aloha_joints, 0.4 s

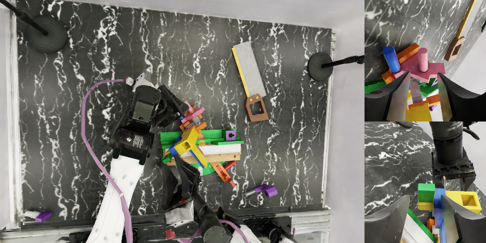R joints 63 108 50 58 24 -31, 304 107 156, 77 64 -1, 55 -66 52, 45. L joints -15 119 88 -22 26 -61, 459 73 90, 40 -58 -71, 44 -56 70, 37. Camera 458 179 723, -6 -18 -98, 2 -98 18
[-0.263, 2.077, 1.537, -0.385, 0.457, -1.068, 0.40, 1.092, 1.882, 0.865, 1.009, 0.412, -0.542, 0.49]

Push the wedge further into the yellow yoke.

[-0.263, 2.077, 1.537, -0.385, 0.457, -1.068, 0.42, 1.117, 1.811, 0.782, 1.038, 0.438, -0.530, 0.49]
